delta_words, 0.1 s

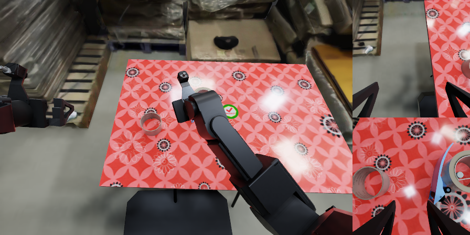R 31 456 290, -25 85 46, 92 5 39, 45. L -340 375 240, 4 76 65, 100 0 -6, 99. Base. Camera 576, 2 87 49, 100 -2 0

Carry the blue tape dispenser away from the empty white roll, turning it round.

R right 16 up 2 tipnear 3 cw 6 tipright 2 open 1 L right 0 tipaway 0 open 1 B500500500
